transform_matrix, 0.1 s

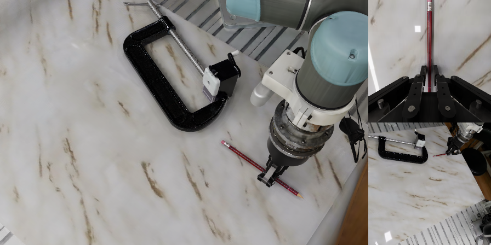R 412 293 16, 0 0 -100, -100 0 0, 18. Camera 778 329 751, -41 -28 -87, -62 79 4
matrix: -0.004 -1.000 0.004 0.412 -1.000 0.004 -0.003 0.293 0.002 -0.004 -1.000 0.016; gripper: 0.018

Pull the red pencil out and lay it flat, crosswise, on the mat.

matrix: -0.004 -1.000 0.005 0.413 -1.000 0.004 -0.002 0.293 0.002 -0.005 -1.000 0.017; gripper: 0.026
